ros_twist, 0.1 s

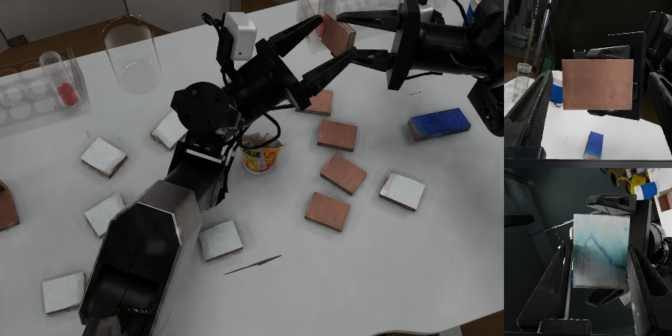R 459 -180 207, 46 89 0, -35 18 -92, 40. L 459 -155 212, 19 -93 32, -94 -7 34, 78. Camera 78 73 741, 42 -14 -90, -32 -95 0

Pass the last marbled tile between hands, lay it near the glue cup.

right_twist: {linear: {x: 0.000, y: 0.000, z: 0.000}, angular: {x: 0.00, y: 0.00, z: 0.00}}
right_gripper: {position: 0.000}
left_twist: {linear: {x: -0.006, y: -0.009, z: -0.003}, angular: {x: -0.01, y: 0.00, z: -0.03}}
left_gripper: {position: 0.038}
